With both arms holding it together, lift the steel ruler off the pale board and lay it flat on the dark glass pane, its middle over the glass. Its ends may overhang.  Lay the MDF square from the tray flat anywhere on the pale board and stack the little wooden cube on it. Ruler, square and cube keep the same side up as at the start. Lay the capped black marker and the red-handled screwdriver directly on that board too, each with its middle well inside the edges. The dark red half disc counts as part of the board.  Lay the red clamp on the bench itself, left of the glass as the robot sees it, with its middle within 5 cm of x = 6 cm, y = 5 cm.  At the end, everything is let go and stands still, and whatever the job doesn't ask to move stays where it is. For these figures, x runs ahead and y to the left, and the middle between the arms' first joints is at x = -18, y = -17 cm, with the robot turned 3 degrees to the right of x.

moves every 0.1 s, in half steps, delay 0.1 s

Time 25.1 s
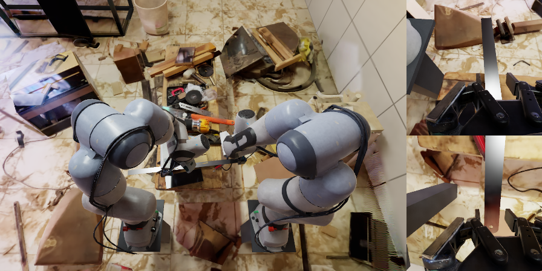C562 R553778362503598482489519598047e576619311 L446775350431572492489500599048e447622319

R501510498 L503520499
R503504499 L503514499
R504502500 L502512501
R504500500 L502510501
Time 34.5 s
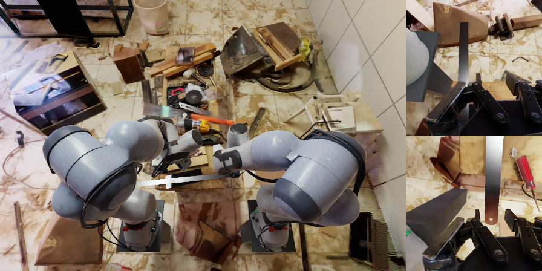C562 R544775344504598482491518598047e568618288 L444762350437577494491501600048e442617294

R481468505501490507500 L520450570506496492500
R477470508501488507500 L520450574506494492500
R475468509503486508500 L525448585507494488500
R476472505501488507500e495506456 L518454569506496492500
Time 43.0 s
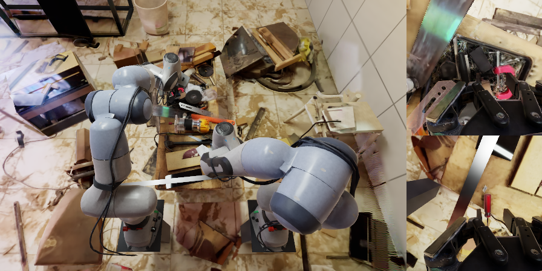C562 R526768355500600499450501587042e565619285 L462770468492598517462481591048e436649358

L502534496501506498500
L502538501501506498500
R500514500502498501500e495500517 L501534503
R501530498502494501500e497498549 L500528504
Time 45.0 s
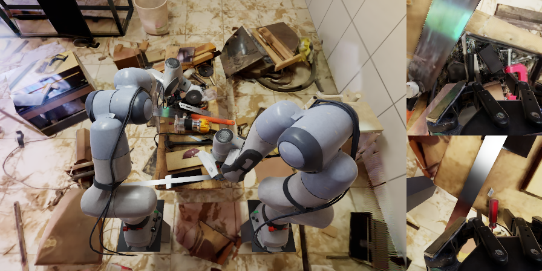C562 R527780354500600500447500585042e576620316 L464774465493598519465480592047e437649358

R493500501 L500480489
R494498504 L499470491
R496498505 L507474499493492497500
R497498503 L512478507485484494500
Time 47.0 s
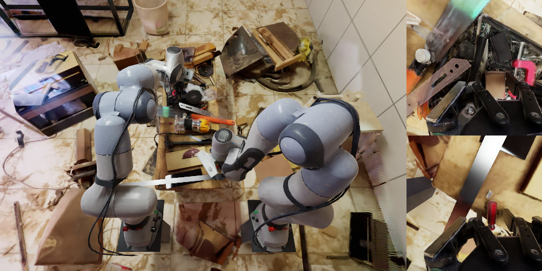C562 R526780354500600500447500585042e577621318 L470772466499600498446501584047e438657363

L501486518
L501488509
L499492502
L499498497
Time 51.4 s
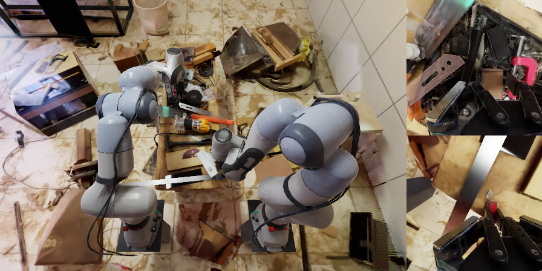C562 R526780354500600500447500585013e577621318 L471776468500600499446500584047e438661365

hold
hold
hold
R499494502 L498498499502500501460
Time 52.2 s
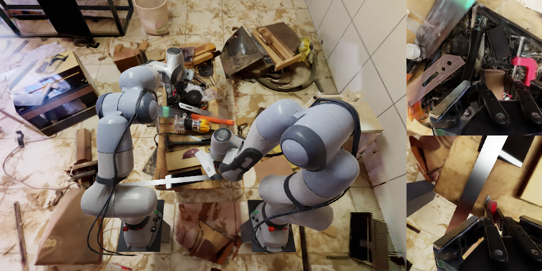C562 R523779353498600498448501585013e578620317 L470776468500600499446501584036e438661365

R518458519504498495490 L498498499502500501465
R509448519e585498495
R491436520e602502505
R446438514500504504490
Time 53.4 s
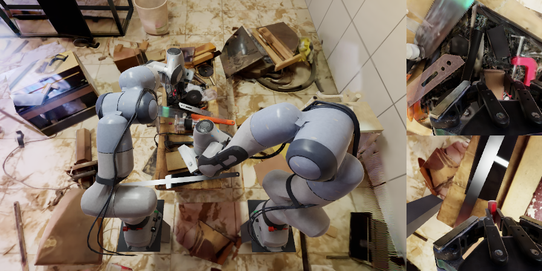C562 R501766350495600492452505588013e571620307 L470776468500600500446500584036e438660364

R407506538518500488490
R438514532514500488490
R437514530510500491490
R429510528503502497490
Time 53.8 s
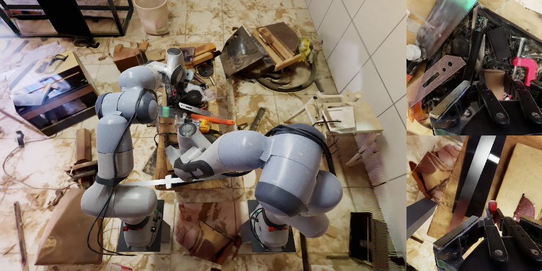C562 R489767352500600500453500588013e553623293 L470776468499600500446500584036e438660364

R412504523500504500490
R427502523
R424508524
R425514522502504501490
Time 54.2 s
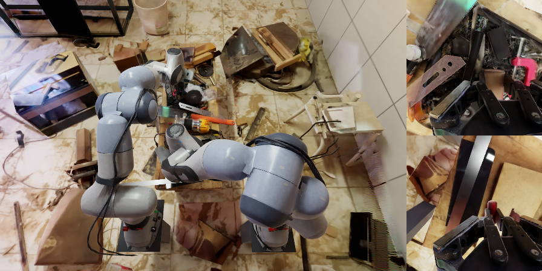C562 R479766352500600499455501589013e545627289 L470775468499600500446500584036e438660364

R423516521e423552471
R430516520e429550472
R445526522
R457532523
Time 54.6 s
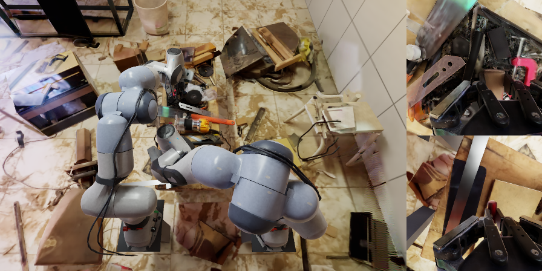C562 R471767351500600499456501590013e539630287 L470775468499600500446500584036e438660364

R468536523
R474532524
R478524525
R479520524
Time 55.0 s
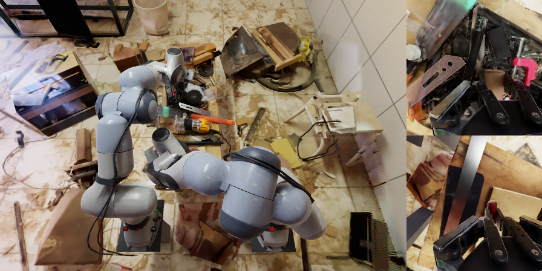C562 R468772351502600500457501590013e534634285 L470775468499600500446500584036e438660364

R482518523
R482520521
R482522521
R482516523
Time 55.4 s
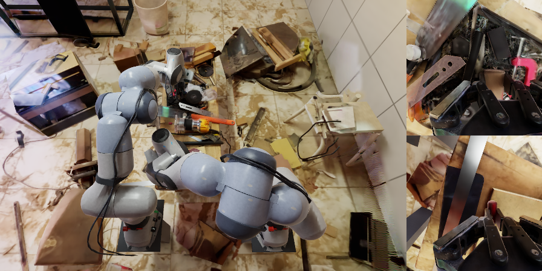C562 R468774351503600500457501590013e532636285 L470775468499600500446500584036e438660364

R481512524
R481508524501500507490
R481504524501500507490
R483504523501500507490
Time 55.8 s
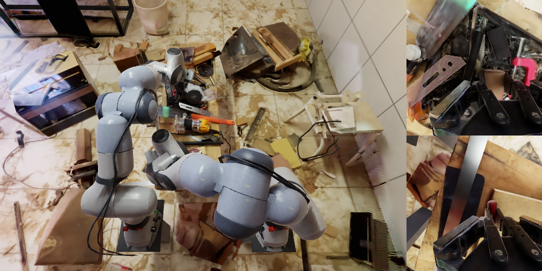C562 R468775351503600499457502590013e531637285 L470775468499600500446500584036e438660364

R483504523501500507490
R486504522
R490504518
R494504508
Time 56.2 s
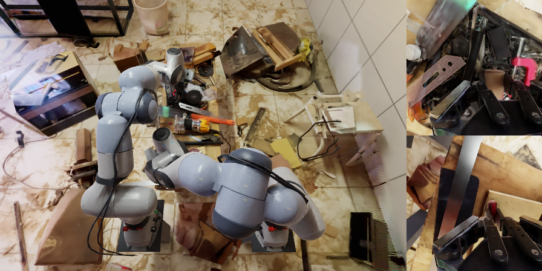C562 R466775353500600499457501590013e530638285 L470775468499600500446500584036e438660364

R495502502
hold
R500498496
hold
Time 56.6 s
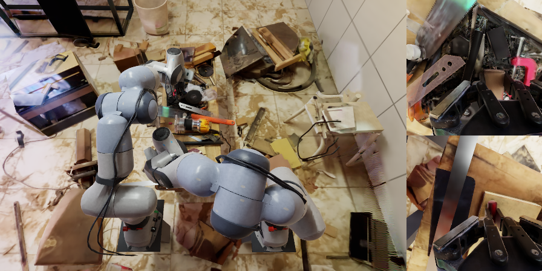C562 R465776354500600500457500590013e529639285 L470775468499600500446500584036e438660364

R503498497
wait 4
R503498497
R503498497
R503498497
R503498497
R503498497
R503498497
R503498497
R503498497500500500517 L494500498
R503498497500500500517 L489498495
R503498497500500500517 L483498493
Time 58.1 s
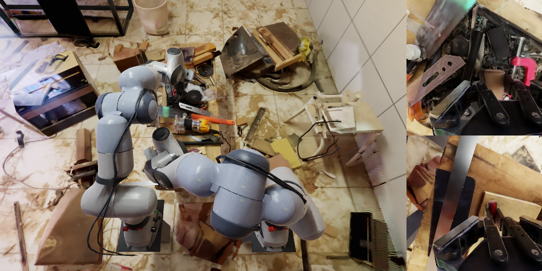C562 R465776354500600500457500590018e529639285 L470775468499600500446500584036e438660364

R501496498500500500508 L478496491
R498494499 L479494489
R497494501 L480492487
R497472501 L483480484
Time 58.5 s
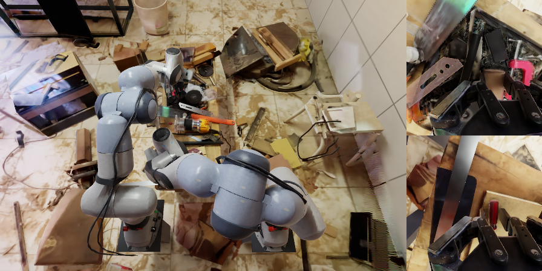C562 R466776354500600500457500590030e529638285 L469775468499600500445500584036e438660364

R498452499 L486470483
R509420499 L486452477
R523400497498498499500 L485438470
R561396500497496501500 L478418449
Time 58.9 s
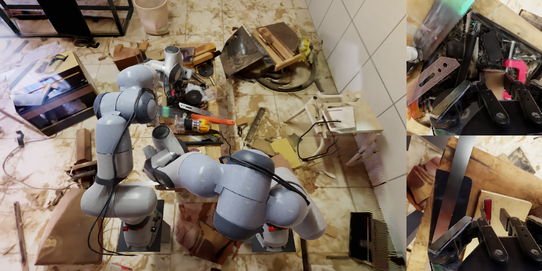C562 R465770356498600502456497590030e532636284 L468772470499600501445498583036e437658363

R595402502498492506500 L475402432494506498490
R607428498497492507500e647414548 L475414417494508498490
R603452492496492509500e646426561 L478430405495510496490
R584474486496492509500 L482450401493510495490
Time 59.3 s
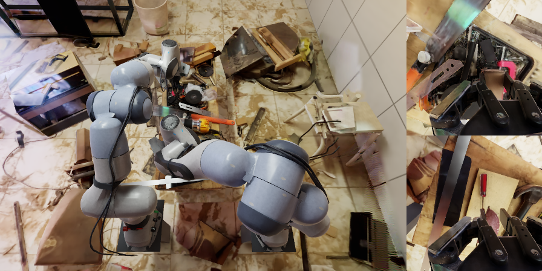C562 R478754360495600504454494589030e549625287 L464759465497600502446497584036e436649357

R555490484497494507500 L489474415494508493490
R548490490499494506500 L491478420496508494490
R557482505504492506500 L490482413499510493490
R571468522510488507500 L486480400499514493490
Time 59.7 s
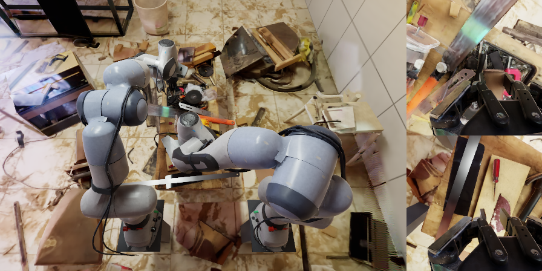C562 R487754357491600500453496588030e562619292 L462755457497600500448498585036e435641351

R581458530514488508500 L483478388499514493490
R568456534518492503500 L484478401499512493490
R575448534523492503500 L483478397501512494490
R579444530521492502500 L485480393501512494490
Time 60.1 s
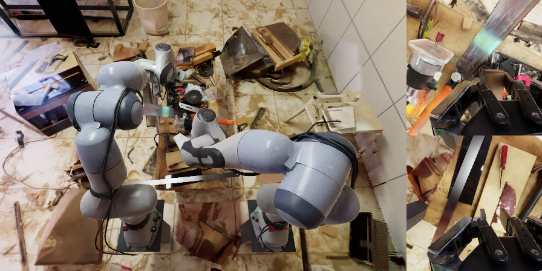C562 R497753359485599498449494586030e566619286 L460753447497600499452500588036e433635344

R590442528520490504500 L484484384501514494490
R576448522516492503500 L486486400502512496490
R578446516515492504500 L487490399502512496490
R579446514513492506500 L490492396502512496490
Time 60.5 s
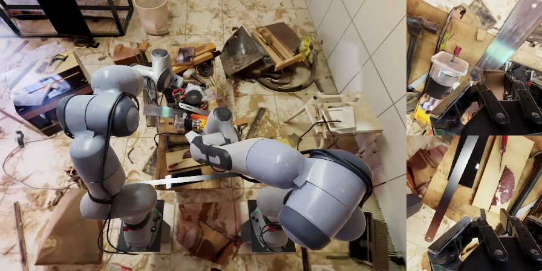C562 R508749363482598503447488584030e569619276 L459751435498600499457500590036e433628335

R589444516513490506500 L492496388502512494490
R573448512513492506500 L492496403502510494490
R573446512513492506500 L491498400502510496490
R574446510512490507500 L492500397503510497490
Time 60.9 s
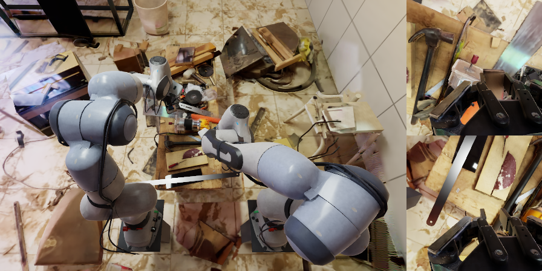C562 R520745366479598506445483582030e573620269 L458751424499600499461501592036e434624326

R582442511512490507500 L493504390503512497490
R568448510512490507500 L493504405503510497490
R568446510512490507500 L492508403503510499490
R572446509514490508500 L494510402503510497490
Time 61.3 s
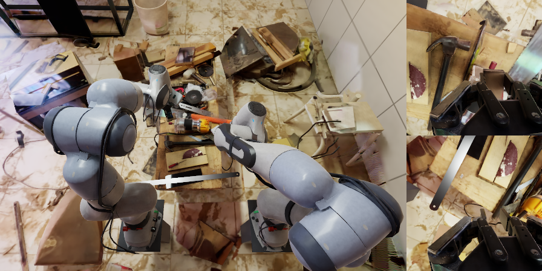C562 R531742368475596507443479580030e576622263 L459753412499600498465501594036e436621318

R582442511513490510500 L499516395503510497490
R571448511512492507500 L497512411503508497490
R578448512513492506500 L498512408504508500490
R583446514514492504500 L501514407504510500490
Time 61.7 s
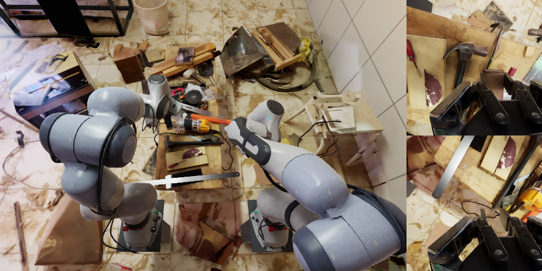C562 R541738370469594509442473577030e578624258 L460755401500600498468502595036e437619311

R595444517514490504500 L505518398504510500490
R584450512511490500500 L500514413505508498490
R587450511511490500500e472526458 L499514410505508498490
R590450513511490500500e472522464 L496514409504510500490
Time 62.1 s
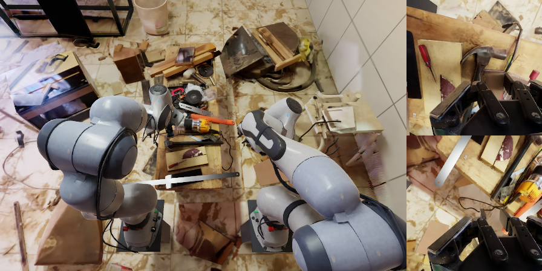C562 R551734372463592512442467575030e579625255 L462759390500600497472502596036e439618305

R600444515513490499500 L497516401504510500490
R586446513512492498500 L495512415506508501490
R585442515511490500500 L494516417506508501490
R587440516511490500500 L494520419506508501490
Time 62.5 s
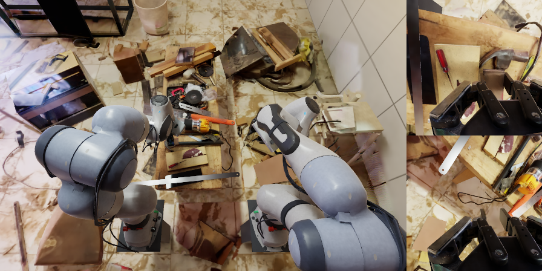C562 R563731374459590514441462572030e577625255 L463762379500600497475503597036e440617299

R592440518511490500500 L494524419506508501490
R578446516510490498500 L492520433506508501490
R572452516508492497500 L487524449506506501490
R564458512506492496500 L485526463507504499490
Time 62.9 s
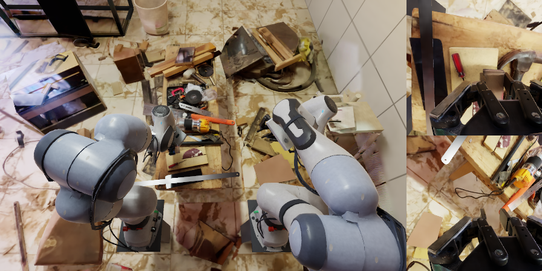C562 R573727376455588517441457568030e578625255 L465766370500600497478503598036e441617295

R560460513504492495500 L486530472505504498490
R550466511502492494500 L488524477
R538472508501492494500 L490528483
R530476506499494493500 L493530486
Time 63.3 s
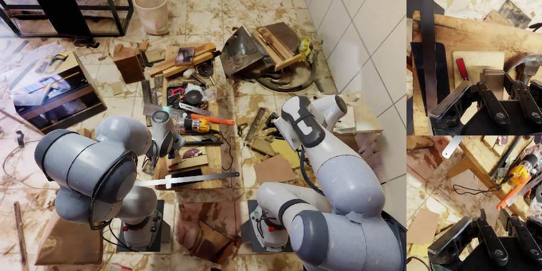C562 R578724377454586519441454566030e578625255 L464768368499600499479501598036e441617296

R526478505499494493500 L495534487
R524478504499494493500 L493530486
R524478504499494493500e478498510 L492532488
R522480505499496493500e478498510 L490530489
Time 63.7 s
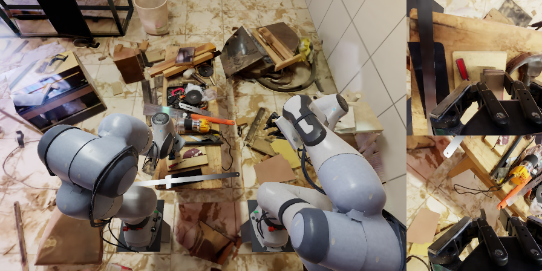C562 R579723377454587518440454566030e578625256 L464771367500600499479501598036e441617299

R515486504498498495500 L490530489
R507496503 L487530490
L484524491
R496504498 L484520491
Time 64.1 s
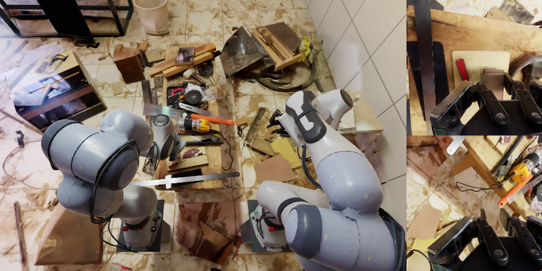C562 R582721377456588517438456565030e575624257 L465773367501600499480501598036e441617302

R496504498 L484514491
L486510492
L486510492
L486510492
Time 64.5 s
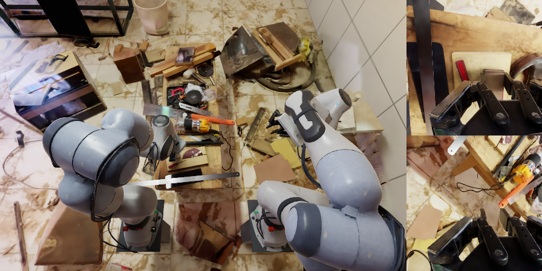C562 R581721377456588516438457565030e575624258 L465774367501600499480501598036e441618304

L486510492
L490508493
L493504495
hold
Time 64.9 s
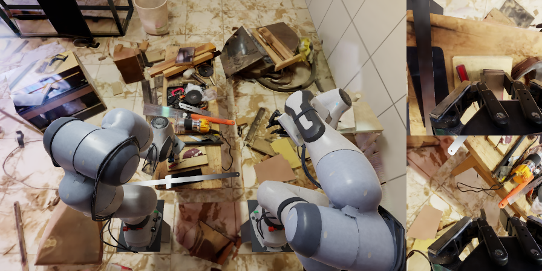C562 R581721377456588516438457565030e575624258 L463776366500600500480501598036e441618304

hold
hold
hold
L502498501502500501514
L502498501502500501510
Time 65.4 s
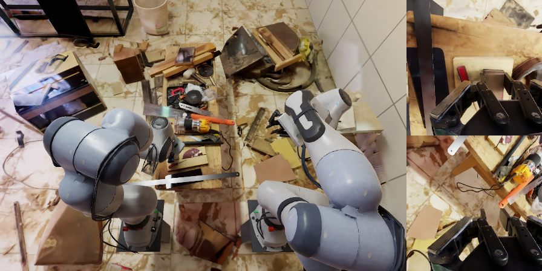C562 R581721377456588516438457565030e575624258 L463776366500600500480500598036e441618304

L500498500500500500510
L498498499500498500505
hold
L498496499
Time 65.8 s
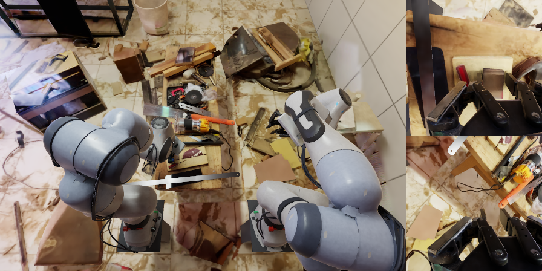C562 R581721377456588516438457565030e575624258 L463776366500600500480500598045e441618304

L498478499
L498458499
L497428507
L497398516
L498388551500502500500
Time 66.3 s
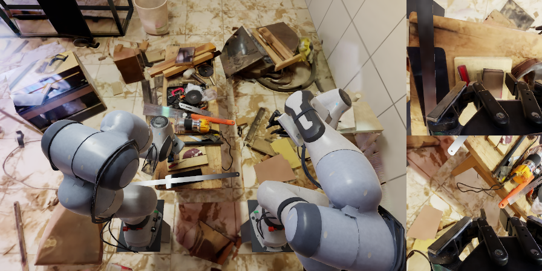C562 R581722377456588516438457565030e575624258 L462772366499600499478501598045e441617299

L496388579498502499500
L498410595496502498500
L492436603493502497500
L488458604490502498500
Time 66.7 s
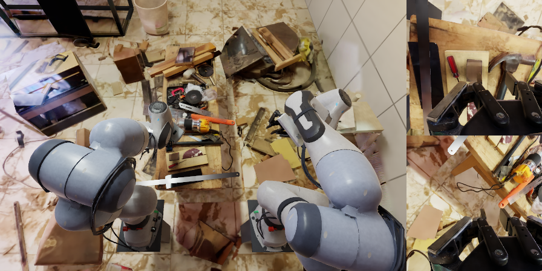C562 R581722377456588517438457565030e575624258 L461757378498600500477499597045e440617291

L488472604488502497479
L494482606486502496479
L496486605486502496480
L499488608486500496495
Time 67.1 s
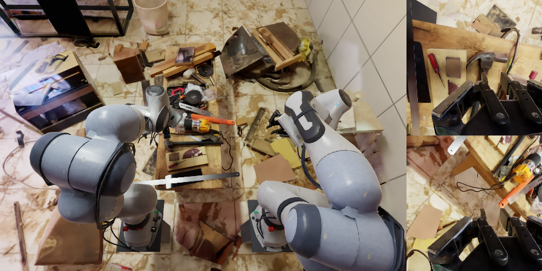C562 R581721377456588517438457565030e575624258 L458753389498600499476501597027e439617297

L500488611486500496500
L500488611486498498500
L504492613487498499500
L508498612487498499500
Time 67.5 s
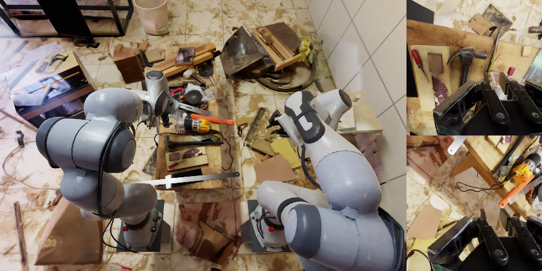C562 R581721377456588517438457565030e575624257 L457750405498600495476505597024e437619312

L513502612487498499500
L517510612487498499500
L521514613487498499500
L523520612487498499500
